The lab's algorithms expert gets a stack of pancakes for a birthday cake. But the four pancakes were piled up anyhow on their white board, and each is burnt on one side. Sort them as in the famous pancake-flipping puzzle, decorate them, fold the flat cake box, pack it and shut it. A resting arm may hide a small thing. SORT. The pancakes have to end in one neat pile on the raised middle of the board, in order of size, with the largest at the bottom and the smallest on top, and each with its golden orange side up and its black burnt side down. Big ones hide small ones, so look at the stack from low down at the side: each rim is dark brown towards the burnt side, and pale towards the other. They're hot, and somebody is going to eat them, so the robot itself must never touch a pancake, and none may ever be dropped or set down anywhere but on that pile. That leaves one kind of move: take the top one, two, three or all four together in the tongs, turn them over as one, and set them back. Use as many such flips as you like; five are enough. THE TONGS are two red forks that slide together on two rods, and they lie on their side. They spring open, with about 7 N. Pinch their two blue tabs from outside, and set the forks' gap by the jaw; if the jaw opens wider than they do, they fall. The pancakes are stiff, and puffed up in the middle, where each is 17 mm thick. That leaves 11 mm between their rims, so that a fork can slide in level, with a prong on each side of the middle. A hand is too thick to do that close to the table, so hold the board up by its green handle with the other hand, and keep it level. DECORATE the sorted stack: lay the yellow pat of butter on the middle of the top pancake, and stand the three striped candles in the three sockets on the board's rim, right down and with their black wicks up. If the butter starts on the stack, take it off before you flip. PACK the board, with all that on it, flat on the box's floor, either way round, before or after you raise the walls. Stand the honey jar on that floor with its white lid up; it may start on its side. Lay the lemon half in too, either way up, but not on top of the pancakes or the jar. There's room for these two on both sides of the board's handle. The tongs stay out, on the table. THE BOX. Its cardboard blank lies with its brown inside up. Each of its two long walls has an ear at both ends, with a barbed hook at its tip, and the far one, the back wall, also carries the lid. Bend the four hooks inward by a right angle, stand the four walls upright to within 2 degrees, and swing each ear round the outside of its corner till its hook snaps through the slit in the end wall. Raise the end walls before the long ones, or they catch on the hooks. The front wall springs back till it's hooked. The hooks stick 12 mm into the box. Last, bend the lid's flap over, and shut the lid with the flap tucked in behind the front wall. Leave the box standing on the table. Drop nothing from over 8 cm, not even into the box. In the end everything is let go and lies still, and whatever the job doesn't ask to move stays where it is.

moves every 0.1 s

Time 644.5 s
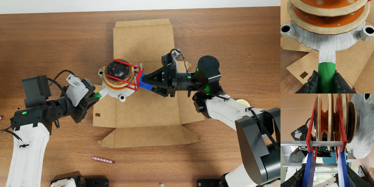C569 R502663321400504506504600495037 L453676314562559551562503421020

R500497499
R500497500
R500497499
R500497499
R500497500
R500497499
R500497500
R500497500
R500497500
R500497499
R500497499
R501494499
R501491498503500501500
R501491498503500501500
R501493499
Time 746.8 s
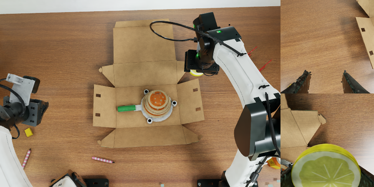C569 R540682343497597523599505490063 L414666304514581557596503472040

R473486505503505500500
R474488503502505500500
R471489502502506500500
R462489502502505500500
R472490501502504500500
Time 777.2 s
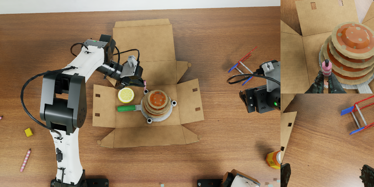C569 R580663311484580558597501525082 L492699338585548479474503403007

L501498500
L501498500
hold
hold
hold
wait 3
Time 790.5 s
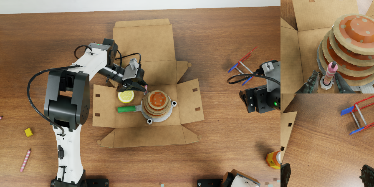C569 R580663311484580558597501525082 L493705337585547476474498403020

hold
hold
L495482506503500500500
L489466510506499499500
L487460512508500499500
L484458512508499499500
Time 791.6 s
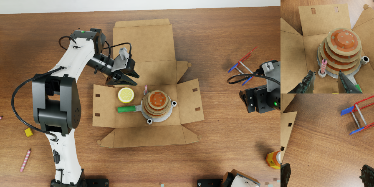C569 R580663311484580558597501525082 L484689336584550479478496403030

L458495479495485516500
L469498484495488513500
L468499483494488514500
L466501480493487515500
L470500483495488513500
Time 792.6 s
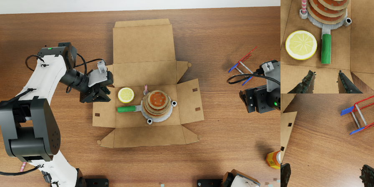C569 R580663311484580558597501525082 L459691321567573489510476403030

L470501480494488513500
L468501479493488514500
L465502476492487516500
L470501479494488514500
L468502478494488515500
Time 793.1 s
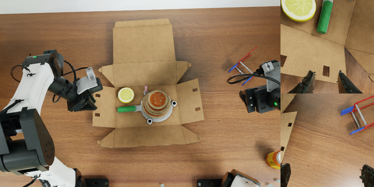C569 R580663311484580558597501525082 L447692314556582490527471408030

L465503476493487516500
L469502479494488513500
L468502477493488515500
L465503475492487516500
L470502477494488514500
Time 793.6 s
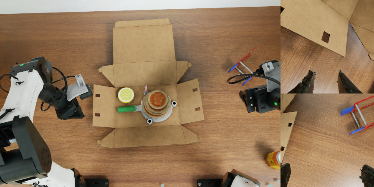C569 R580663311484580558597501525082 L436693307544589489544468416030

L468502477493488515500
L465502474492487516500
L470502477494488514500
L467502477494488516500
L464503476494487517500
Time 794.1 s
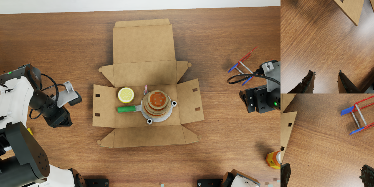C569 R580663311484580558597501525082 L424695299531594486560469426030

L469502480495488515500
L467502478494488516500
L464503476493487518500
L468502479494488516500
L467504477493488516500
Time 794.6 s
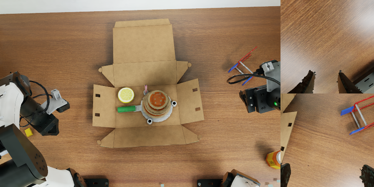C569 R580663311484580558597501525082 L413696291519596479574472438030

L465507475491488516500
L469506477492489514500
L467506475491489516500
L464507473490487517500
L469506475490489515500
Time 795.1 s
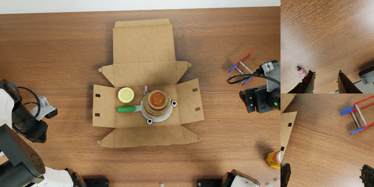C569 R580663311484580558597501525082 L402697284507596473585480451030

L468506474490488515500
L468506474490488516500
L470505475491489515500
L473503478492491514500
L476501482493492512500
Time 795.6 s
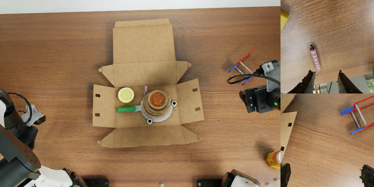C569 R580663311484580558597501525082 L392699278497594465592489463030

L478500484494492511500
L480499487495493511500
L481498490497494510500
L484498493498495509500
L488498495498496507500
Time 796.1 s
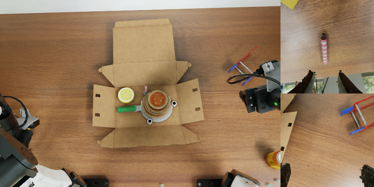C569 R580663311484580558597501525082 L387700275492592460595494468030

L491497497499497506500
L494498496498498505500
L496500495498498504500
L498502494498499504500
L500503494497499503500
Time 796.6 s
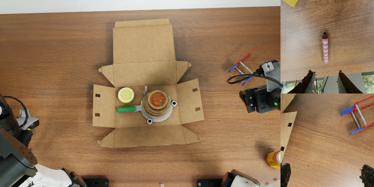C569 R580663311484580558597501525082 L387700274492591459595494468030

L501502493497499503500
L500501493498499503500
L499501494498498503500
L499501494498499503500
L499501495498499503500
L499500495498499503500
L498501495498499503500
L498501495499499504500
L498501495499499504500
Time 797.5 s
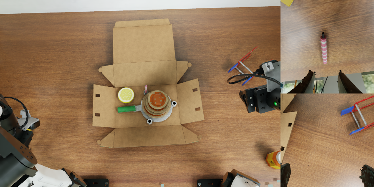C569 R580663311484580558597501525082 L387700274492591459595494468030

L499500494498499503500
L499500495498499503500
L498500495498499503500
L498500496499499504500
L493510493499497506500
L489519490498496507500
L491517488497497505500
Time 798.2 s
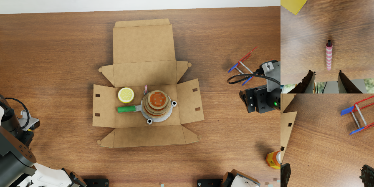C569 R580663311484580558597501525082 L386704274490591460595497469030

L495516486496498503500
L496515489497499503500
L497513490497499502500
L498511490497499502500
L498510491497500502500
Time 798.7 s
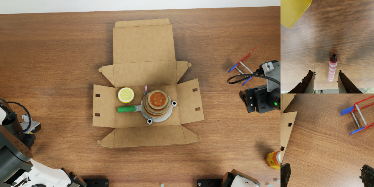C569 R580663311484580558597501525082 L385710273490591459595498470030

L499507491497500502500
L500507491497500502500
L499507492497500502500
L499507492497500502500
L499505492497500502500
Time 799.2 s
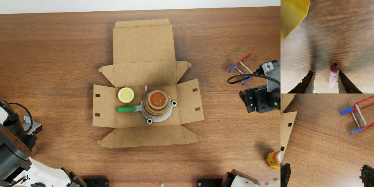C569 R580663311484580558597501525082 L384712272489590458595498470030

L500504492
L501504493498499501495
L501504493498500501495
L500504493498500501490
L501504493498499501490
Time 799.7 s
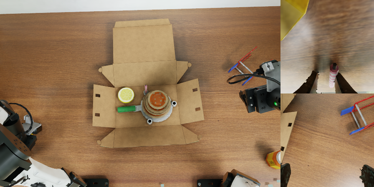C569 R580663311484580558597501525082 L384712272488590458595498470020

L501504493498499501490
L500504494499499501491
L500504494499499501493
L500504495499499501495
L500504495499499501495
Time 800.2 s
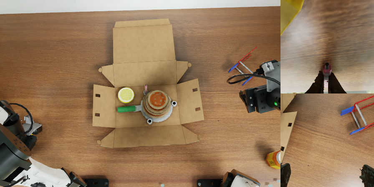C569 R580663311484580558597501525082 L384712272488590457595498469007

L500504495499499501495
L500504495499499501495
L500504495499499501495
L503505496499499500505
L506506497500500499500
L507506498500500498500
L507506497
L507506497
L506506497
L506506496
L506506496
L506506496
L506506496
L506506496
L506506497
L506506497
L506506497
L506506496
L506506496
L502490501502499501500
L497474505504499503500
L496465506505499504500
L493459509506499506500
L509467509509498505500
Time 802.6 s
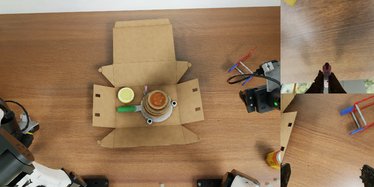C569 R580663311484580558597501525082 L385704272489590458595498470007

L525477507512496503500
L527485506511496502500
L534485506511495500500
L537483508513495500500
L542478510515494501500
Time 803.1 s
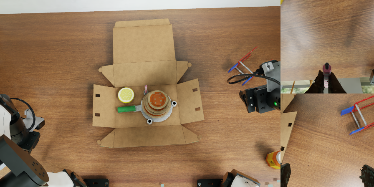C569 R580663311484580558597501525082 L395697274488595469596502471007

L531483509513494501500
L539479510515493500500
L550474510518492499500
L560464515523491500500
L560459519526489500500
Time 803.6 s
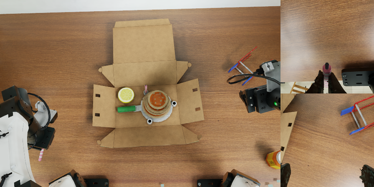C569 R580663311484580558597501525082 L413686278488599489596509474007

L560458520526487498500
L557454522527486497500
L552456519525485497500
L547460515523484497500
L542466511520484497500
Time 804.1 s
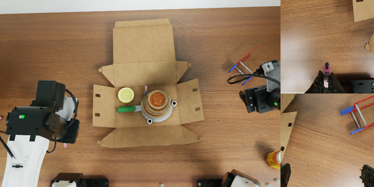C569 R580663311484580558597501525082 L437672284490598518597514480007

L537469509518484497500
L525475507514484498500
L522476508515485498500
L525475510516486499500
L523477511516488499500
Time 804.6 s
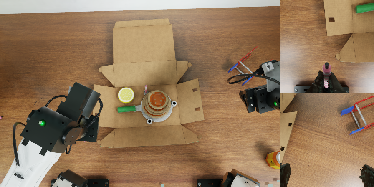C569 R580663311484580558597501525082 L452665286491595531598513489007

L525477512517487499500
L527476513518487498500
L529476515519487498500
L530478516520487497500
L532479517521487497500
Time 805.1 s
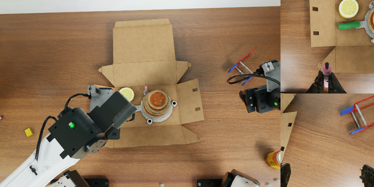C569 R580663311484580558597501525082 L467660289488589544599515496007

L534480517522487497500
L524482515519488497500
L524485515519488496500
L529487516520489496500
L536490517522491496500
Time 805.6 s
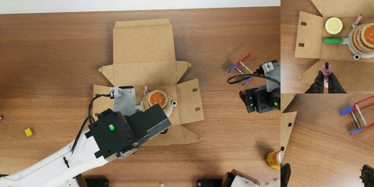C569 R580663311484580558597501525082 L481661293484580558599515506007

L526490514519492497500
L524492514519492496500
L528495515520492495500
L534500515521492496500
L525498512517493497500
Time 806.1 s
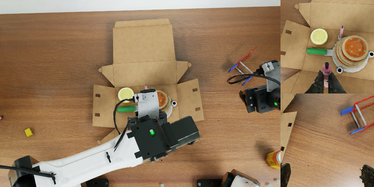C569 R580663311484580558597501525082 L495667296480569569598515514007

L524499511517493497500
L527501512519494495500
L533507512520495496500
L523504510516495497500
L521506509516495497500
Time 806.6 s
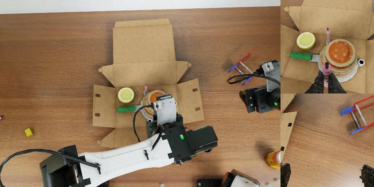C569 R580663311484580558597501525082 L505676299475559577597513521007

L525507510517496495500
L527511509517497496500
L521508507514497498500
L517503506513497497500
L516500506512498495500
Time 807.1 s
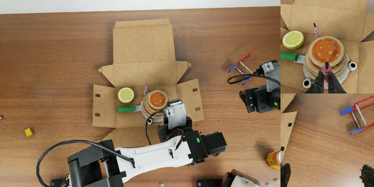C569 R580663311484580558597501525082 L513687302473550582596511525007

L515499505512498495500
L513498504510499496500
L512497503510499496500
L510493503509500497500
L508490502508500497500
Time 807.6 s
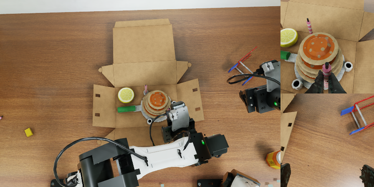C569 R580663311484580558597501525082 L516692303472546584596510527007

L507487502507500497500
L505489500506500497500
L503492499504501498500
L501495498503501500500
L499497496502501501500
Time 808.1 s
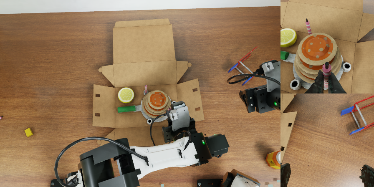C569 R580663311484580558597501525082 L516691303472546584596508527007

L498497496
L499497496
L499497497
L499497497
L499497497
L499497497
L499497497
L499496498
L499496498
L499496498
L499496499
L499496499
L499496499
L499496499
L504498508
L508500517
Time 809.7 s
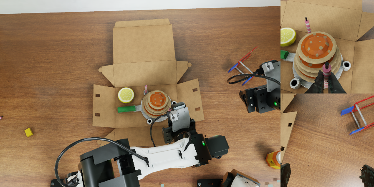C569 R580663311484580558597501525082 L517692303473546585596508526007

L512502525501500501500
L512501529
L510497524
L509496520
L510496519
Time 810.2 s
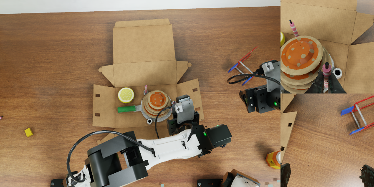C569 R580663311484580558597501525082 L521695310473546585596509526007

L509497519
L507497518
L506496515
L506498512
L505500511
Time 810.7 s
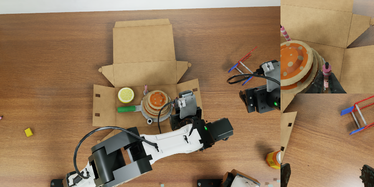C569 R580663311484580558597501525082 L523696314473545585596510525007

L504502511
L504502511
L503499509
L502497507
L503495507
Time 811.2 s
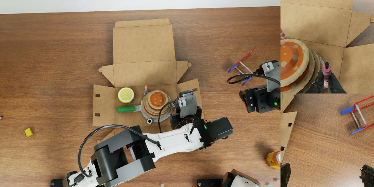C569 R580663311484580558597501525082 L523698315473545585596511525007

L503495507
L502495507
L503495507
L502495507
L502495507
L502495507
L502495507
L502495507
L502495507
L502495506
L502496504
L502496504
L502496504
L502496504
L502496504
L502497504
